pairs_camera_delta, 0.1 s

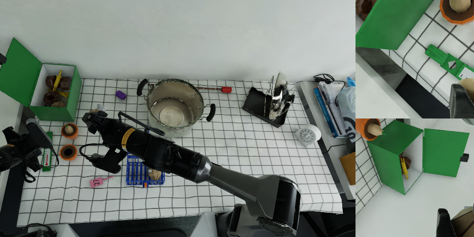R -214 10 579, -80 -28 53, -39 -43 -81, 46. L -447 80 709, -15 -10 98, 53 83 16, 23. Camera 864, 16 -45 -88

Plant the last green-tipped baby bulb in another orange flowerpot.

R: position x=+8 y=+32 z=+22 rotation rx=-0.5 ry=+6.9 rz=-6.6 grip=-46 | L: position x=+10 y=+11 z=+2 rotation rx=-4.2 ry=+7.1 rz=-3.1 grip=-23
